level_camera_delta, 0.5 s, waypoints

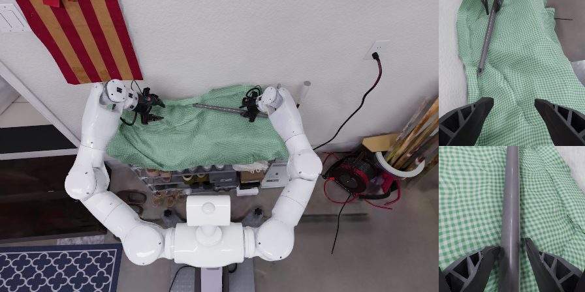R 120 1056 747, -47 82 33, 13 -31 94, 35. L -237 901 627, 54 81 25, -3 31 -95, 56. Camera 880, 1 89 46, 100 -1 0

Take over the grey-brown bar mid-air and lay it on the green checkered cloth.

R515469485500500500521 L500500500500500500501
